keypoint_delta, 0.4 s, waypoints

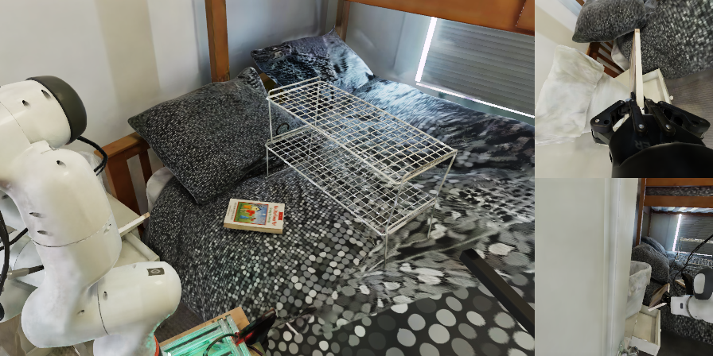R -513 828 734, 9 48 87, 53 72 -45, 15. Camera 923, 0 61 79, 100 0 0

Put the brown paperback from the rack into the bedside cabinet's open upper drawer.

R478563500493525486480503499
